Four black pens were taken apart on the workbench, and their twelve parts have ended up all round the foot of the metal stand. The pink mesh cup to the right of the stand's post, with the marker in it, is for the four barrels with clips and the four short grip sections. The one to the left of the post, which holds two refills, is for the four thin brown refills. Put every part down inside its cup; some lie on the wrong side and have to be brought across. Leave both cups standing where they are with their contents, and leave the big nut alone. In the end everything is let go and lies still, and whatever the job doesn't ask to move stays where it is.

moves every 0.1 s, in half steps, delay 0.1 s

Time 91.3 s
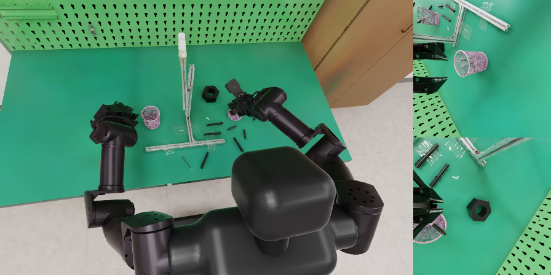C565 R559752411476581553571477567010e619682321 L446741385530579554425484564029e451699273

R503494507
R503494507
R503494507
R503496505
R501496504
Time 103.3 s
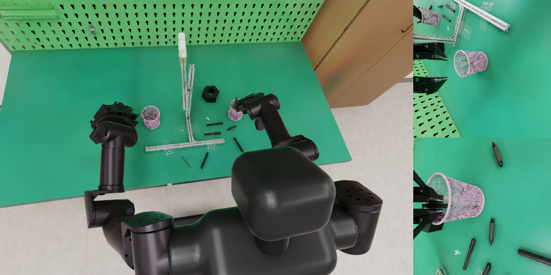C565 R570767421471585545416500446017e595685321 L446741385530579554425484564029e451699273

hold
R496502497
R498502498
hold
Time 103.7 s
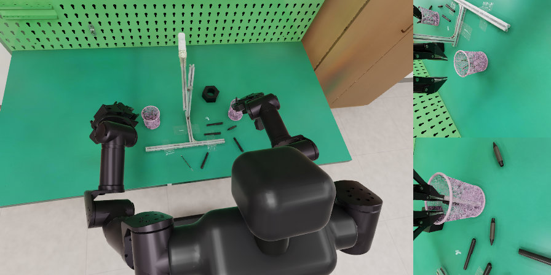C565 R570767421471585545416500446017e595685321 L446741385530579554425484564029e451699273

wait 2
R498486502
R497472504
R495452507505494495500
R497442506507488487500
R495456485514466468522
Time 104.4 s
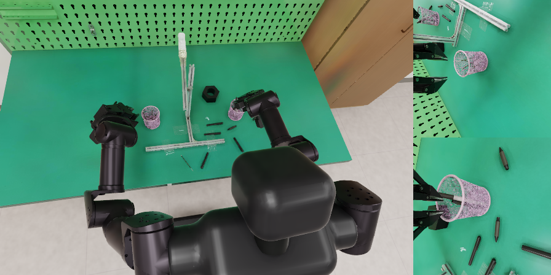C565 R568759421473585545418504443017e597688318 L446741385530579554425484564029e451699273

R492472466520448449522
R491502443519436436515
R492512435518428430500
R496522436512426427500
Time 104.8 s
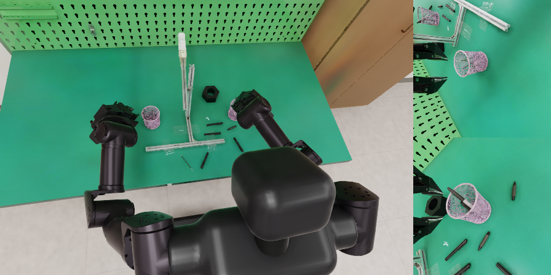C565 R566755412489586549460541418039e604693314 L446741385530579554425484564029e451699273

R498528438506428426500
R499528445502428425500
R497530451498428426500
R502538460494430427500
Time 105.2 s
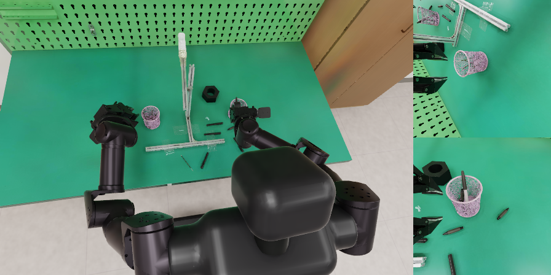C565 R564762399510586550531545416039e612691314 L446741385530579554425484564029e451699273

R506544469489434431500
R511544486489448443500
R508540500490460455500
R505528505494474470500
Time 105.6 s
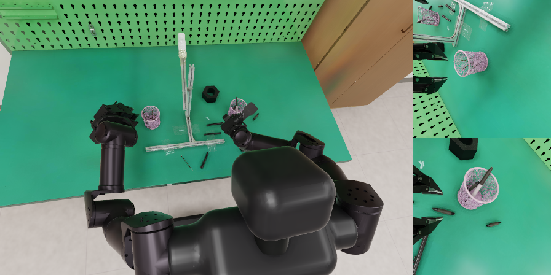C565 R565771394524584549572519433039e610688318 L446741385530579554425484564029e451699273

R505518507495486483500
R505508507500494492500
R501502504
hold
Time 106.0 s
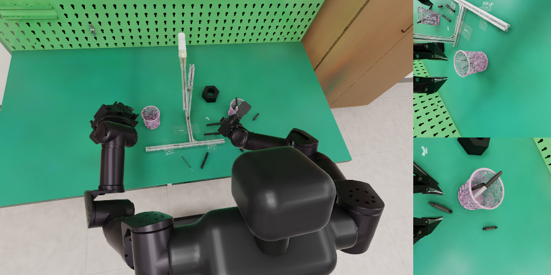C565 R566774395528582550580509440039e606687319 L446741385530579554425484564029e451699273

hold
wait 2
R505514507
R506528511
R506544509
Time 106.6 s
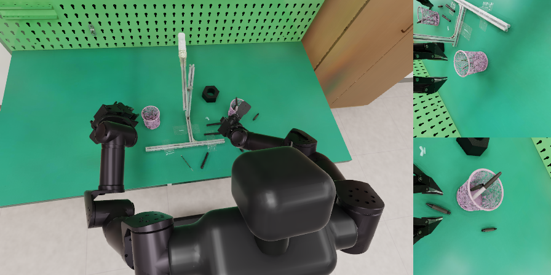C565 R566776396528581551580509440039e604688319 L446741385530579554425484564029e451699273

R504552511498502500500
R504544509
R503536507
R502524502
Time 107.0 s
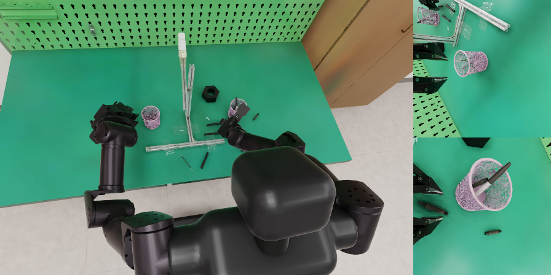C565 R568785400529581550580509440039e595690317 L446741385530579554425484564029e451699273

R502516498
R500508500498500500461
R500502498498502500461
R498500500500500502474
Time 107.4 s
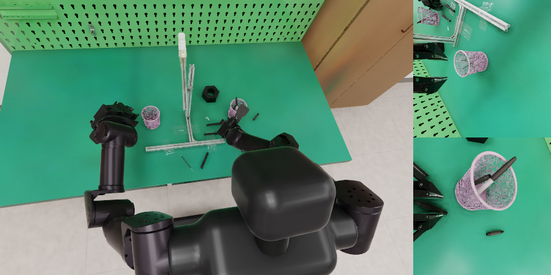C565 R568787400529582550579508440018e590690316 L446741385530579554425484564029e451699273

R498500500500500502492
R502500500500502500492
R500500498500502500492
hold
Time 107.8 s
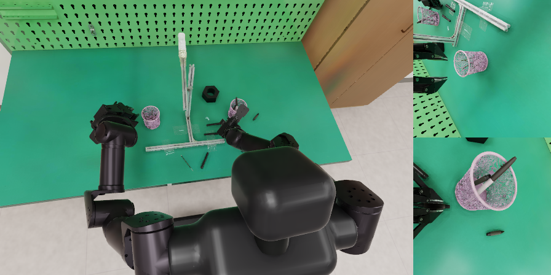C565 R568787400529582550579509439010e590690316 L446741385530579554425484564029e451699273

hold
hold
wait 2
R502486498
R503472496502502502492
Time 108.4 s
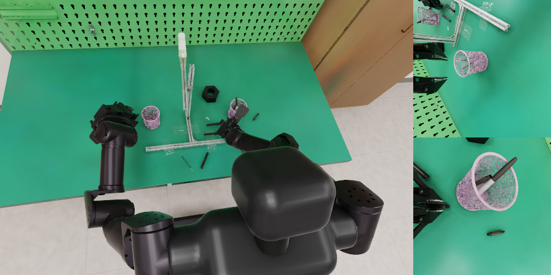C565 R568787399530582549579508439010e594690316 L446741385530579554425484564029e451699273

R504448491509516518492
R506428481513530529492
R507416483516546544492
R505408493518556554492
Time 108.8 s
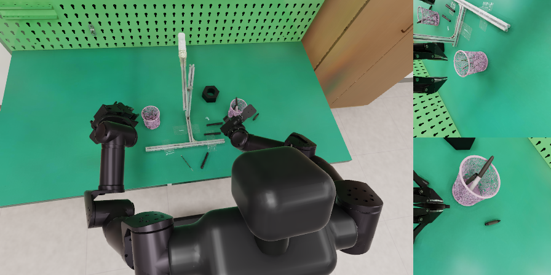C565 R569772396524583551560528425010e607690316 L446741385530579554425484564029e451699273

R504414513517564558492
R503422527514566562492
R495432544514568564492e475522481
R494440554512568564492e452520486
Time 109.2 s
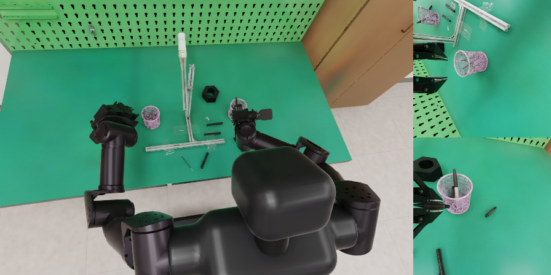C565 R571755403512584552501553415010e610692314 L446741385530579554425484564029e451699273

R492458560505570566492
R494464570503572566492
R493478576502570564492
R489490577500568563492
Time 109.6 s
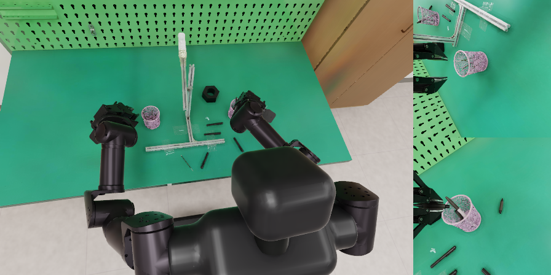C565 R571748417500585553437541434010e599691316 L446741385530579554425484564029e451699273

R492510564496556552492
R495516554496544542492
R503514535497528524492
R505512517499516514492
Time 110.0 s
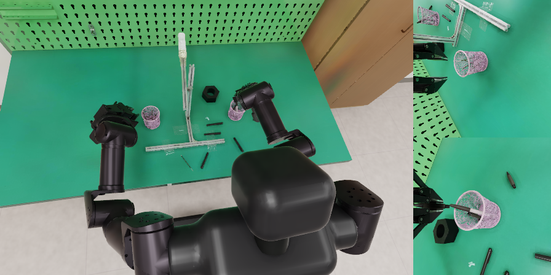C565 R570752426492585552411517457010e591682322 L446741385530579554425484564029e451699273

R500504508501506506492
hold
R497496504
R497498504
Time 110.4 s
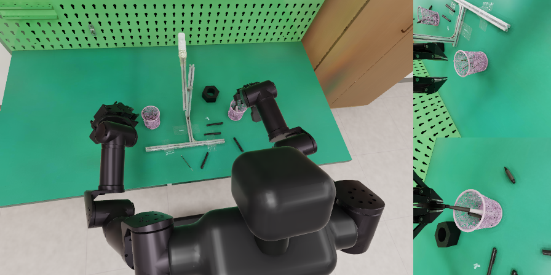C565 R571753428490585552409513462010e591679324 L446741385530579554425484564029e451699273

R497498504
hold
hold
hold
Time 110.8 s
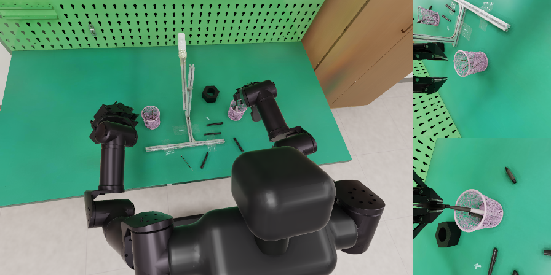C565 R571753428490585552409513462010e592680324 L446741385530579554425484564029e451699273

hold
R500496500500502508492
R500490498501506516492
R511498496500510533492
R516508493499514545492
R523528488497512534492e507532477
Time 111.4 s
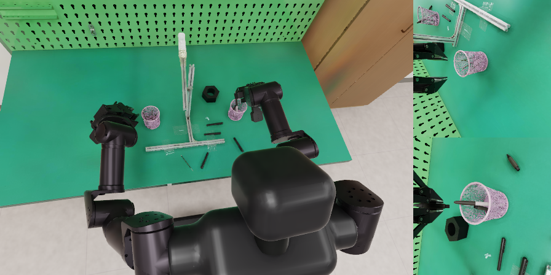C565 R570751428475580554406493467009e594684322 L446741385530579554425484564029e451699273

R514544482498508522492e494524480
R489562471495504513492
R494572468
R499562473
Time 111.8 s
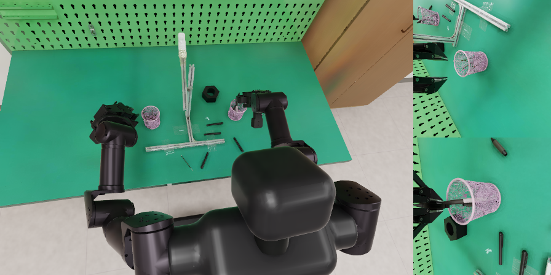C565 R571761425469578554406484470009e595688318 L446741385530579554425484564029e451699273

R498550477
R499534485
R500524490
R501512494500500500514
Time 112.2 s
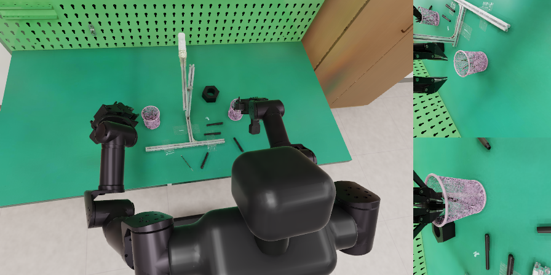C565 R571768422469578554406484470009e595690317 L446741385530579554425484564029e451699273

R501504496500500500508
R500502498500500500505
hold
hold
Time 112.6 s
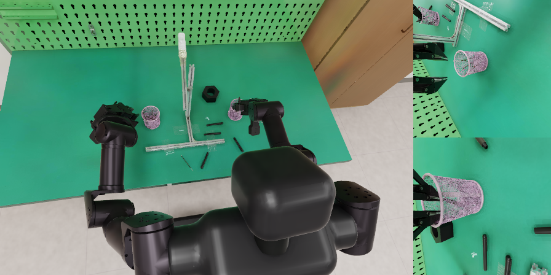C565 R571769422469578554406484470017e595690316 L446741385530579554425484564029e451699273

hold
hold
hold
R501486504
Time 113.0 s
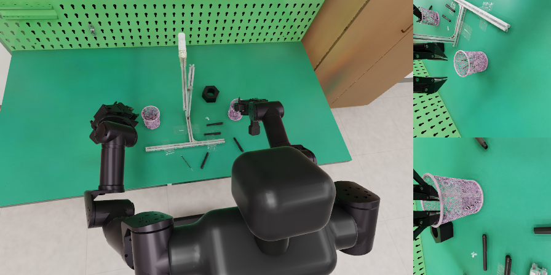C565 R571769422469578554406484470017e595690317 L446741385530579554425484564029e451699273

R502472511
R504444523502498498500
R506426530503496496500
R516432523514478478523
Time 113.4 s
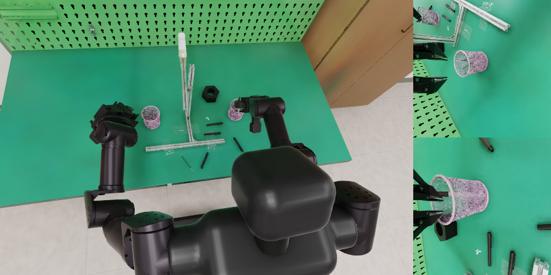C565 R571763423469579553406484470017e596690317 L446741385530579554425484564029e451699273

R523450509522458460523
R534478480524442441515e549542461
R547488467526434430500e577542452
R549498461524430427500
